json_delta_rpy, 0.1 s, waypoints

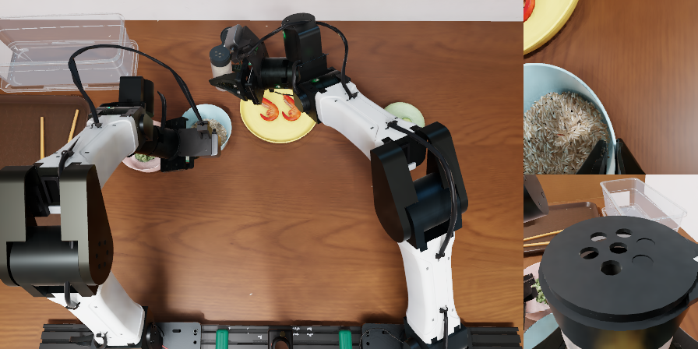R 491 123 167, 18 95 -27, 98 -19 -4, 37. L 374 163 53, 19 -56 -81, -98 -3 -21, 5. Camera 61 35 790, 34 0 -94, 1 -100 0

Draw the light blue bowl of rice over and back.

{"right": {"position": {"x": 2.4, "y": 5.9, "z": 5.1}, "rotation": {"roll": 0.4, "pitch": -1.1, "yaw": 1.0}, "grip": 0.00}, "left": {"position": {"x": 21.1, "y": -0.4, "z": 0.5}, "rotation": {"roll": 0.4, "pitch": -0.2, "yaw": 0.1}, "grip": 0.02}}
